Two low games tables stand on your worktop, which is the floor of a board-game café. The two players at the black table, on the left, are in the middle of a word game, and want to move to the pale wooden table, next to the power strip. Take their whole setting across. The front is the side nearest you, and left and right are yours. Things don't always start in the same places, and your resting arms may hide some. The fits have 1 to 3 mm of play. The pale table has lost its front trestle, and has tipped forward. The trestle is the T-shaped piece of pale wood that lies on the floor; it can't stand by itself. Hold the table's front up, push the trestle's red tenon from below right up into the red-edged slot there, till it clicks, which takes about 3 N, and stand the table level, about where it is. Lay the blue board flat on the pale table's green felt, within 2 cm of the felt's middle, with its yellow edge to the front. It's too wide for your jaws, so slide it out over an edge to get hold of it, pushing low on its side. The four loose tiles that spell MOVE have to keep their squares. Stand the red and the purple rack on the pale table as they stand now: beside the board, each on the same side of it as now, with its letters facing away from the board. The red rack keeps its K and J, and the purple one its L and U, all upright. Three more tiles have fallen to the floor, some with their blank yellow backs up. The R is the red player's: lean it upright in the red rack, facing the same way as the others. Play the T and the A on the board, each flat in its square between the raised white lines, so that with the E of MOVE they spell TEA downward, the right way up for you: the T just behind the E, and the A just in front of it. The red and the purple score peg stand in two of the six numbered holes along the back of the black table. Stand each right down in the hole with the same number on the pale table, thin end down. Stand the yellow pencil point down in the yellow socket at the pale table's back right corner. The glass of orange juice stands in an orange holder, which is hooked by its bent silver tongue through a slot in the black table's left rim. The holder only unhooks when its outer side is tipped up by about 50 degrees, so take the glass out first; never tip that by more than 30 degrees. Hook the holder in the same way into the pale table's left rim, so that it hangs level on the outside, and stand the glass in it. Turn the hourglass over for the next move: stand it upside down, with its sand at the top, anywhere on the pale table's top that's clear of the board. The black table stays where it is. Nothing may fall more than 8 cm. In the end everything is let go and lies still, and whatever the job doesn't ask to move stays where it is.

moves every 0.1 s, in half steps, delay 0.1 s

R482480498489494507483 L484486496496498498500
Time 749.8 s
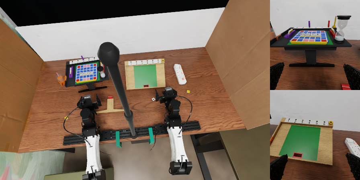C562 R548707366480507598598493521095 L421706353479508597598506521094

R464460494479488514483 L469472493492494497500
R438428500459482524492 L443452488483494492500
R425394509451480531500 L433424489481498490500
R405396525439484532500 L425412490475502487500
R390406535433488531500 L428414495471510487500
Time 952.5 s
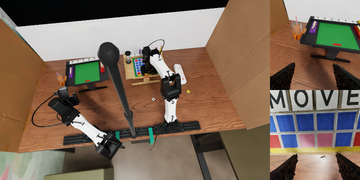C562 R524715399497599510599502513062 L394691350471541586595500532059

R499500510
R499500510
R499500506
hold
hold
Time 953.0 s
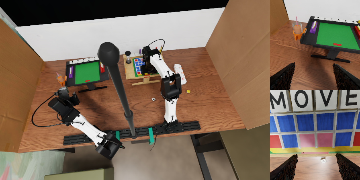C562 R524715400496599512599502513062 L394691350471541586595500532059

hold
hold
hold
R497484488498498498500 L488502523502496500500
R496466478 L475502546502494502500
R496438478506500499500 L448520573502486498500
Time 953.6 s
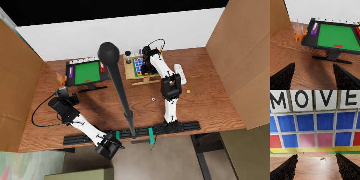C562 R524714400496599512599502514062 L393689351469539587595503532059

R494412481516500500500 L425538587499476492500
R530406483527506509500 L408550595497468488500
R566404480534512518500 L402550599497464488500
R604412466542516524500 L400540597499464490500
R625430456544516526500 L404530591501464492500
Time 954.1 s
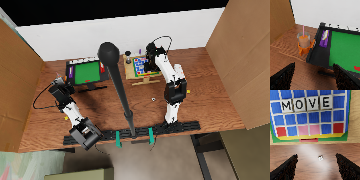C562 R531701399493596526599504509062 L377696372460539583590502543059

R621448436548510525500 L420526572501468494500
R610456425552504521500 L436524556500474496500
R598468409557500512500 L460514536500482496500
R588478402564498504500 L477508526502490498500
R571498397563496492500 L494504516
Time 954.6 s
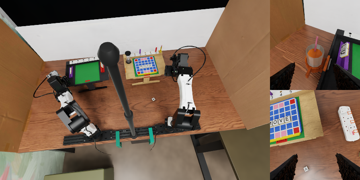C562 R563690388492575566599513497062 L363699385448540575582501557059

R554510399562496482500 L501508512
R528522418548494479500 L505510511
R510528437536492481500 L505510513
R491522465519488490500 L505510513
R481522484504488498500 L505510513
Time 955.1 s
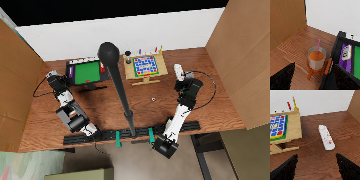C562 R578689371507543590600499492062 L362699385446539575581501558059

R478514496500488502500 L505508509
R482510496500490504500 L504504504
R482512496500492504500
R484512496500494504500
R488510497500496504500
